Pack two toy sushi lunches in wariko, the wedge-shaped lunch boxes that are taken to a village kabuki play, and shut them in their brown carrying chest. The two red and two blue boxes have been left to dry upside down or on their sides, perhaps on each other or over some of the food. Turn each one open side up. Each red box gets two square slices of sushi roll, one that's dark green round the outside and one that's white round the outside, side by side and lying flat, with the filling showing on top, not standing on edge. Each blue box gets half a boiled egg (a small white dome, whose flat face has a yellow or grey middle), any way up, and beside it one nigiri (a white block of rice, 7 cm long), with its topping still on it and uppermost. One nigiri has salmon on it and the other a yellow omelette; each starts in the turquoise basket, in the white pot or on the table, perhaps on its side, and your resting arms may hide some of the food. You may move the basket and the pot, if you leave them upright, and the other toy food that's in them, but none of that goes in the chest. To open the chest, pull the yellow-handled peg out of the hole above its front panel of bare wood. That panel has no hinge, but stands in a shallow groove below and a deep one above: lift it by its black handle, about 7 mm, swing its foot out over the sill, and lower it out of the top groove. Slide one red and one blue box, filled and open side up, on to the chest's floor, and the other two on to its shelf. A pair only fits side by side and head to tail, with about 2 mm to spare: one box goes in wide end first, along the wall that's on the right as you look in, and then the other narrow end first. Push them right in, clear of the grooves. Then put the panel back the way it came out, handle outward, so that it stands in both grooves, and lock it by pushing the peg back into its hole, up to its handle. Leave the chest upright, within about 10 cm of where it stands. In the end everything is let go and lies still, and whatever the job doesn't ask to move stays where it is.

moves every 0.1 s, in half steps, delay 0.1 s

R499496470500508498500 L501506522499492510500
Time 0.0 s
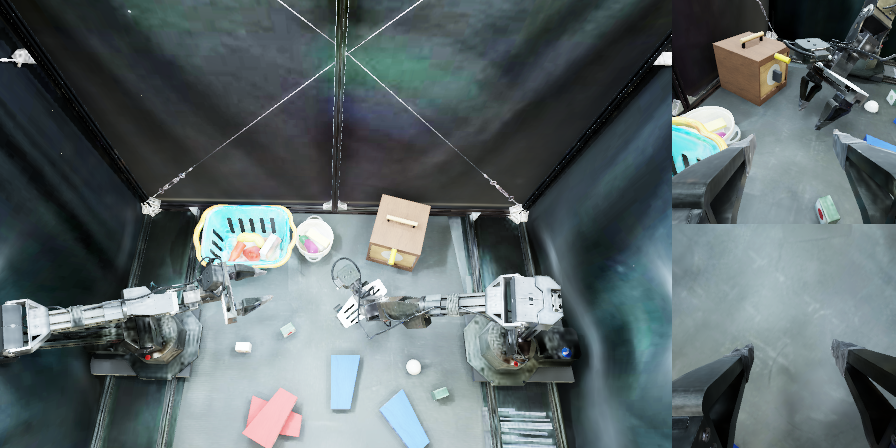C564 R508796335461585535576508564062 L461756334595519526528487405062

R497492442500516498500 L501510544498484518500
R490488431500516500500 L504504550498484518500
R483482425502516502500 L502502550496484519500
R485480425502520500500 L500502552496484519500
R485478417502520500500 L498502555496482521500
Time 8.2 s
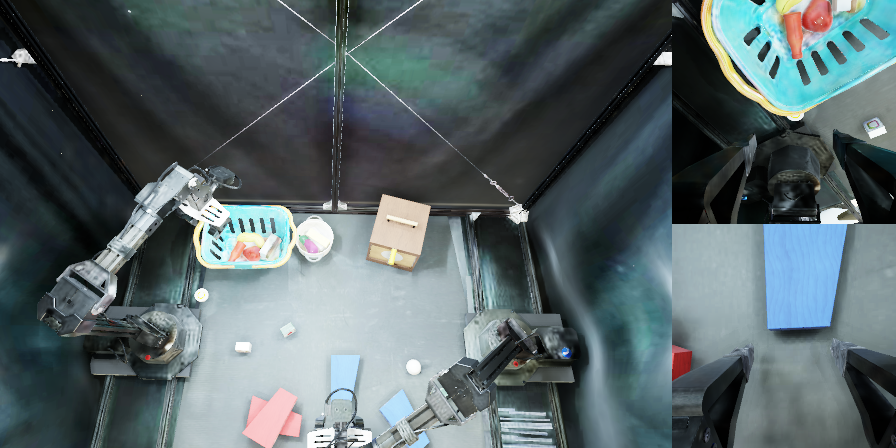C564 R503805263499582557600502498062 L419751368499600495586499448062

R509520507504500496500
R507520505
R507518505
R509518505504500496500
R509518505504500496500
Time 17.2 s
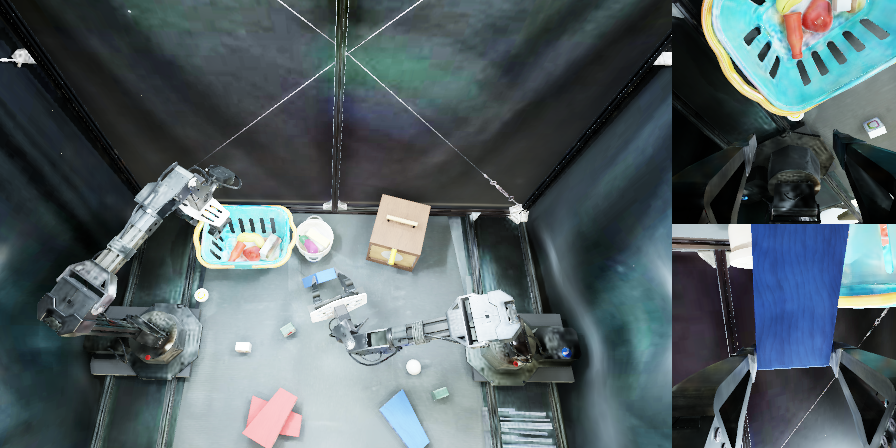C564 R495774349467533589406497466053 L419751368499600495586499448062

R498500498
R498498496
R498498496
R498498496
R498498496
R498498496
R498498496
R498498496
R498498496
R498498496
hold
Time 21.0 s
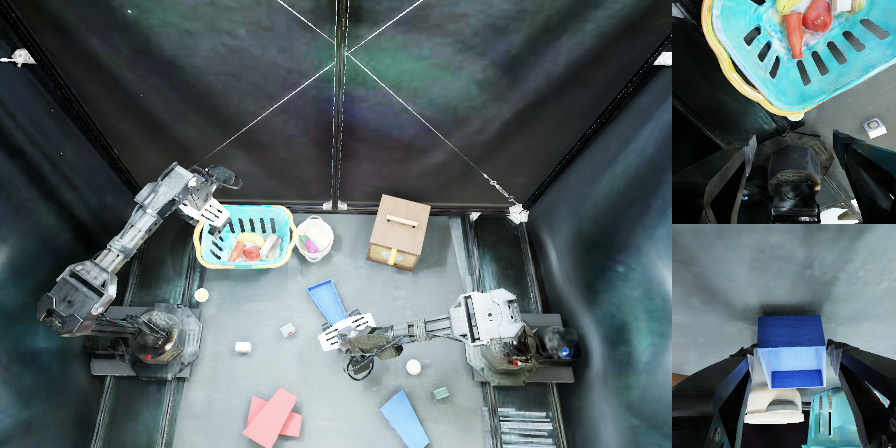C564 R505806324484589543407501462053 L419751368499600495586499448062

R496506500
R498506502
R498506500
R498506500498504500514
R498506500498504500509
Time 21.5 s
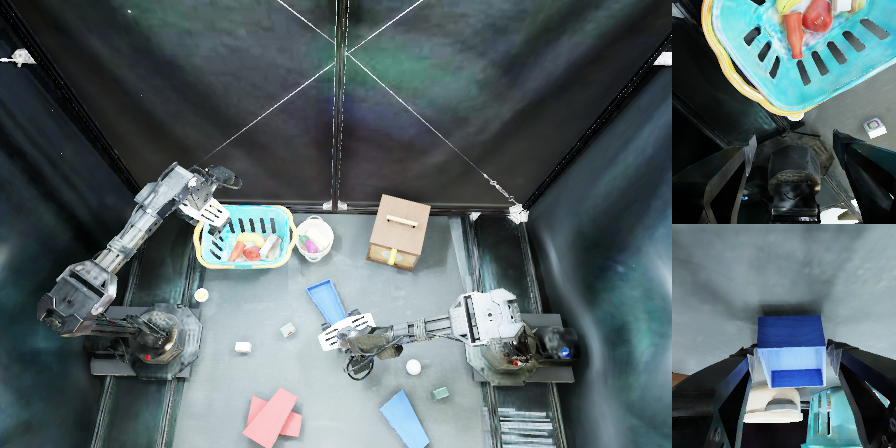C564 R505806324483589543408501462054 L419751368499600495586499448062

R500508500496504500506
R498508500
R498506502
R498506502
R496506502
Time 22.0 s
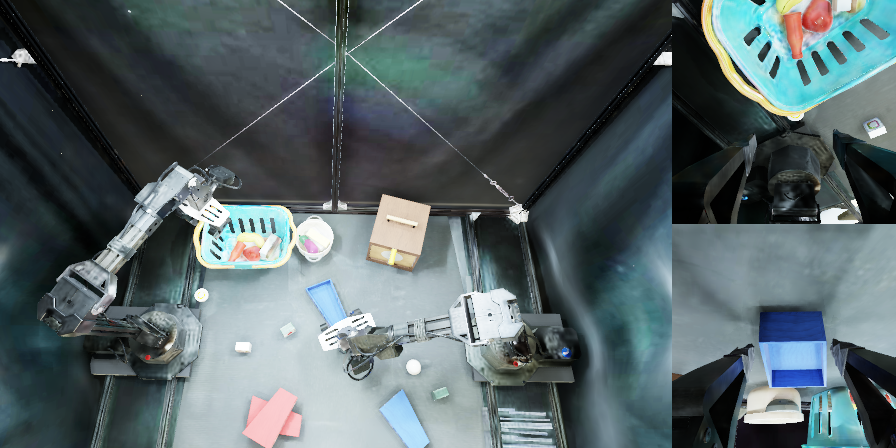C564 R505806324484589542407501462061 L419751368499600495586499448062

R498506502
R498506502
R498506502
R498506502
R498506502
R498506502
R498506502
R498504500
R498504502
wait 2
R498504500
R498504500
R500504498
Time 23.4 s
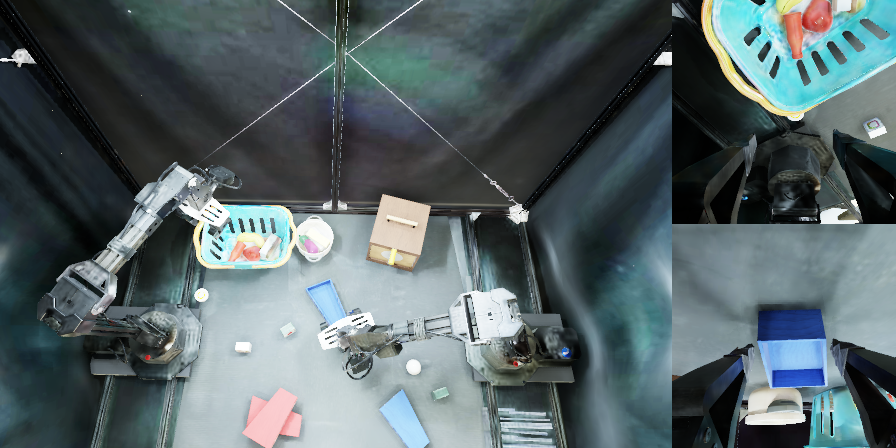C564 R505806324483589542407500464061 L419751368499600495586499448062

R502504500
hold
hold
R505480487 L523486511500510500490
R509458475502502500500 L547470523500522500490
R509450471 L551470524498524500494
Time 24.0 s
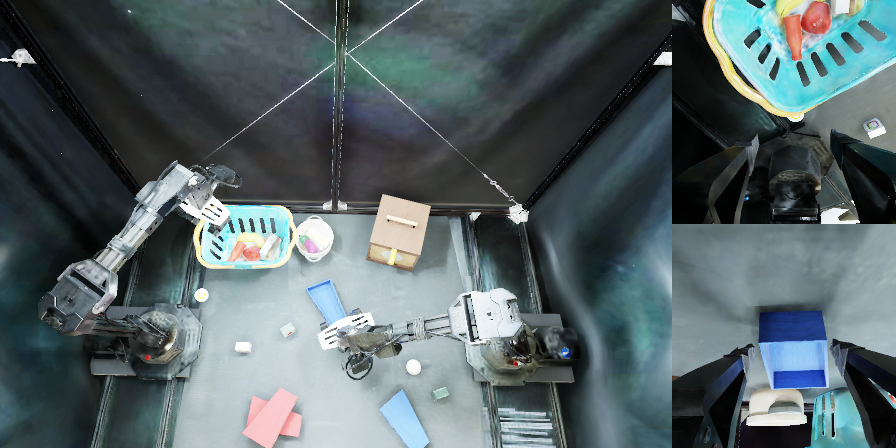C564 R506806324485590542406501465061 L421749369499600496584499446056

R505436473500504504500 L559470521498528500500
R506430481499508506500 L565470523500530500500
R509430489499510506500 L567470521500530500500
R516444496499518506500 L572474518500532500500
R523458503497528508500 L577476519500534498500
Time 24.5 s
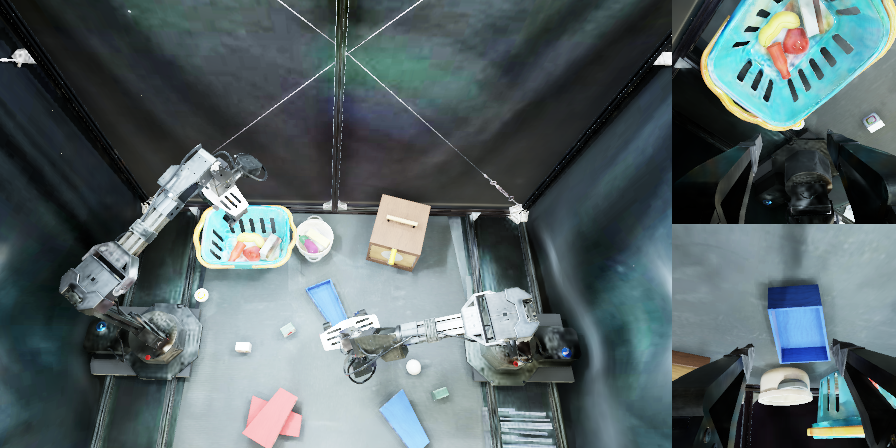C564 R508795321487589543405500470061 L434742375498600496571499429053

R521470504497526508500 L568484514500530498500
R521472510497526508500 L570496512500530498500
R525474511497530508500 L576508513500532500500
R528476515497528506500 L570512512500530500500
R528478515497528506500 L566526513500528498500
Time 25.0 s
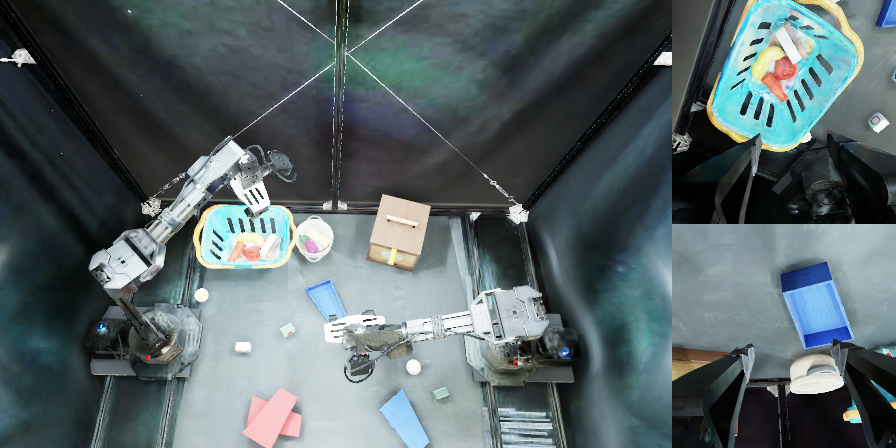C564 R512789322491590543401495491061 L449741378498600497552498415053

R530482515497528506500 L562540517500526498500
R532482514497528506500 L565550519500528498500
R525486509496520504500 L548534511500520498500
R523486511498520502500 L543538509500516498500
R525484511498522504500 L544548511500518498500
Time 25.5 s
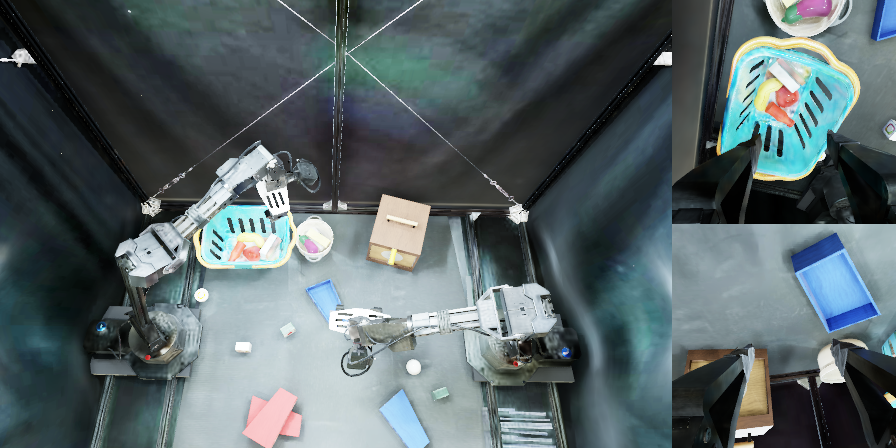C564 R517786325496590543401491509061 L461749382498600497536498407053

R530484513496526504500 L550562514502522498500
R523486509496520504500 L539544508502516498500
R525486511496522504500 L539550504500516498500
R527486511496524504500 L539558504500518498500
R530484513496528504500 L545570505500522500500
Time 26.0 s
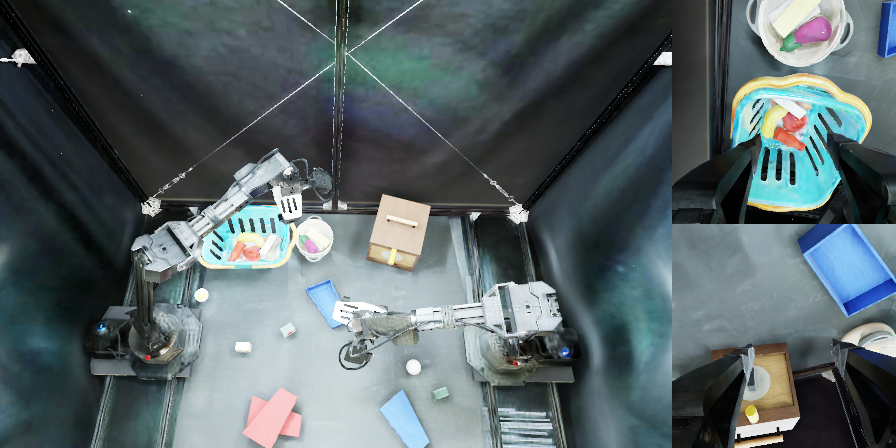C564 R521783327500591541404488526061 L470760385499600498524498403053

R523488509498520504500 L532552500498516500500
R523488511498520504500 L532554496498516500500
R525486511498522504500 L534560498500518498500
R532484514496528504500 L540572499500520498500
R525488509496520504500 L530554497500516500500
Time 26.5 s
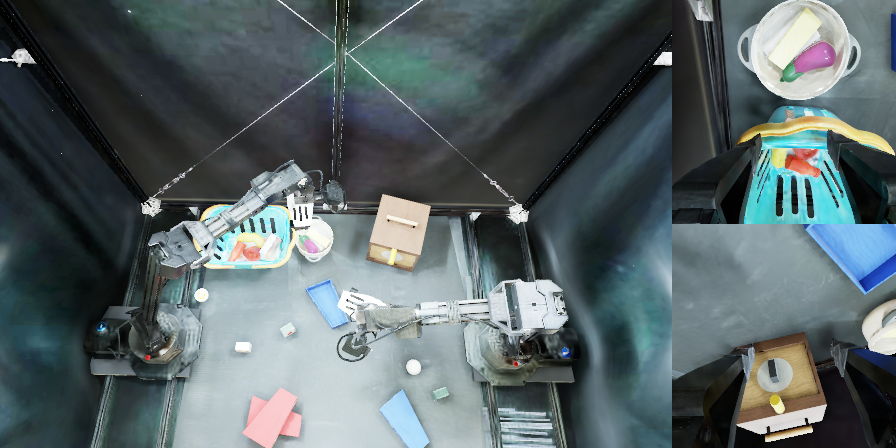C564 R525781330503592539410485542061 L477773386499600498511498401053

R527486511496524504500 L527556493500516500500
R532484512497530506500 L531562492500518498500
R530484513496528504500 L527556493498516500500
R534482514497532506500 L517532492498510500500
R538482516497538506500 L507510495
